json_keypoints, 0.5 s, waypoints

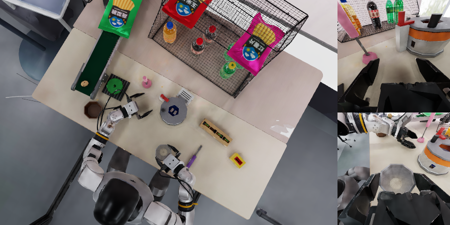R 192 -52 76, 23 82 -52, 96 -28 -1, 72. L 360 125 32, 79 -54 -29, -58 -81 -8, 82. Camera 263 -42 1268, 8 4 -100, 47 -88 0
{"right": {"points": [163.9, -150.6, 139.0, 147.4, -39.3, 77.0, 235.7, -64.8, 75.8]}, "left": {"points": [264.9, 190.2, 67.4, 329.9, 84.2, 28.4, 389.2, 166.6, 36.1]}}

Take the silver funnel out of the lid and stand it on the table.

{"right": {"points": [151.8, -157.5, 124.1, 155.8, -52.6, 60.6, 204.9, -67.0, 60.6]}}
